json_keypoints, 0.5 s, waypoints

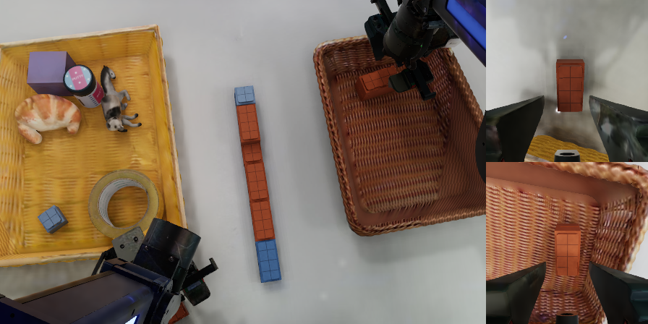R 489 -327 77, -1 0 -100, 100 9 -1, 47. L 228 86 50, -1 1 -100, -27 96 1, 47. Camera 210 -22 802, 25 -6 -97, -24 -97 0
{"right": {"points": [490.7, -327.2, 196.6, 456.0, -330.3, 76.9, 522.7, -324.1, 76.2]}, "left": {"points": [229.3, 85.0, 169.8, 219.0, 118.3, 50.2, 237.3, 54.2, 49.4]}}

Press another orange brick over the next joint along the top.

{"right": {"points": [490.9, -327.2, 166.3, 456.1, -330.3, 46.7, 522.8, -324.1, 45.9]}, "left": {"points": [229.5, 84.9, 169.8, 219.2, 117.8, 50.3, 237.2, 54.7, 49.4]}}
